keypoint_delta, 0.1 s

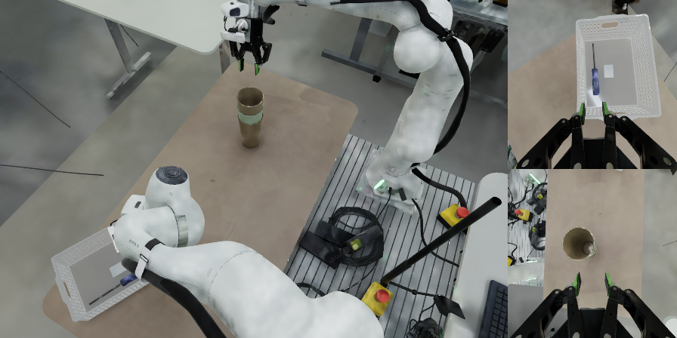R -15 776 836, -4 93 -36, -90 12 42, 51. L -296 939 273, -35 90 -25, -55 2 83, 39. Camera 1056, 0 86 51, 100 0 0

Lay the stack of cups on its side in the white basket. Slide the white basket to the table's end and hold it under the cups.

R510544541503475459479480455 L541505465485491526484507526
